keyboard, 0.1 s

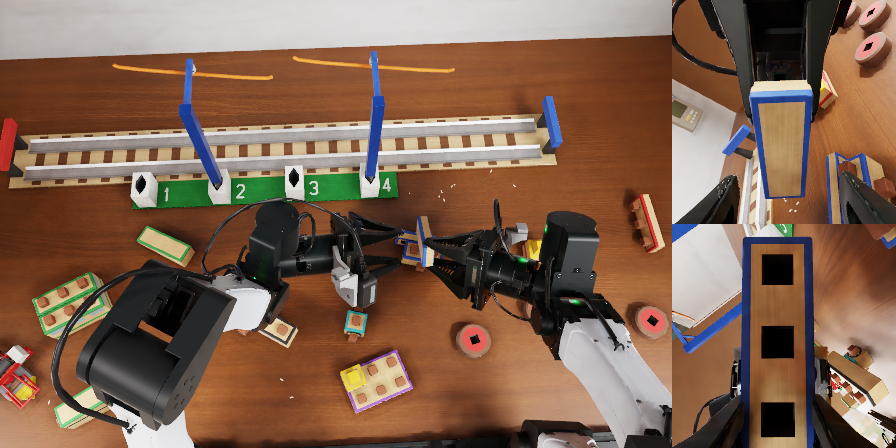R 135 756 260, -85 34 40, 1 78 -63, 31. L 82 769 273, 98 12 14, -1 78 -63, 50. Camera 899, 0 93 37, 100 0 0

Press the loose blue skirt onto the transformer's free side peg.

R> x31 L> d3 f2
